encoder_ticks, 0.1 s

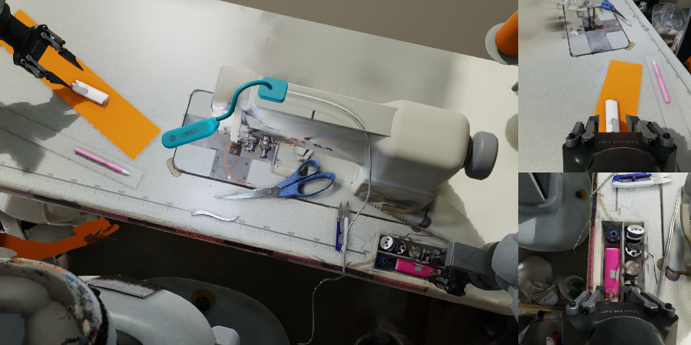R joints -119 -17 26 95 23 9 -33, 263 -459 2, 0 26 -97, 100 0 0, 23. L joints 159 43 -66 -51 -66 -40 68, 473 312 65, -16 -65 -74, -97 24 0, 42. Camera 69 -165 1267, 24 6 -97, 23 -97 0
697,1851,2349,3130,2308,2153,1672,23,3857,2537,1299,1469,1298,1593,2822,42

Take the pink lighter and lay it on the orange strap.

705,1851,2343,3133,2308,2151,1673,0,3854,2535,1301,1461,1300,1596,2819,42
